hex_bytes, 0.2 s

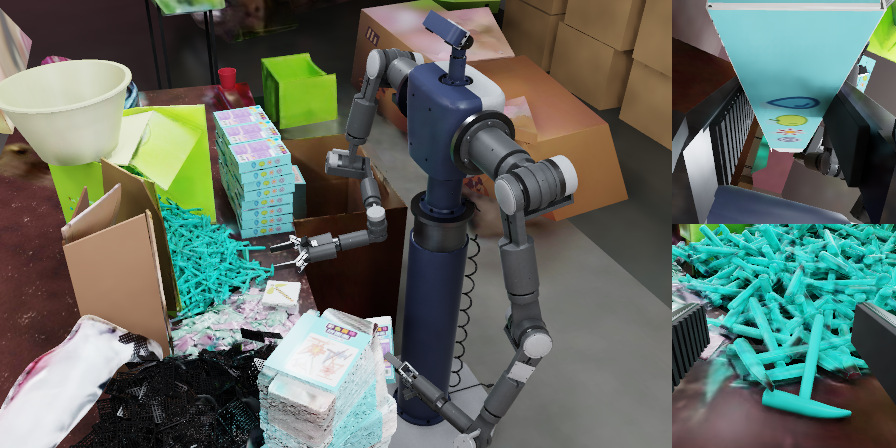R -194 1263 1656, -97 13 -20, -22 -11 97, 72. L 157 1430 1394, -66 -8 75, -24 -92 -31, 35. Camera 1329, 0 56 83, 100 0 0

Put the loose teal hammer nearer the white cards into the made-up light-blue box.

6AE8D57F960966A98200C800800800800800800931
